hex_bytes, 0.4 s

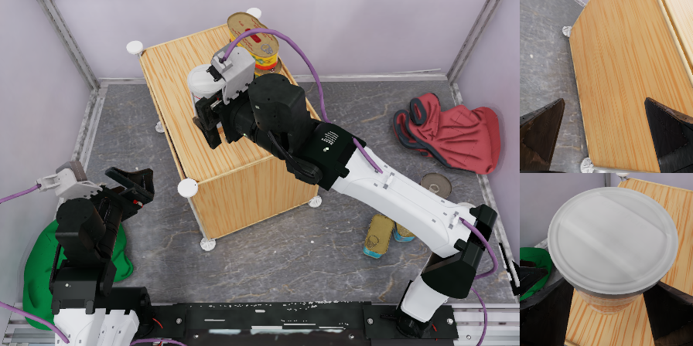R -103 550 456, -71 17 68, 69 2 72, 66. L -290 707 395, -4 20 98, 82 -56 14, 84. Camera 961, -3 86 50, 100 3 0

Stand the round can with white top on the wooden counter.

82A909A6082980480675B800800800800800800000
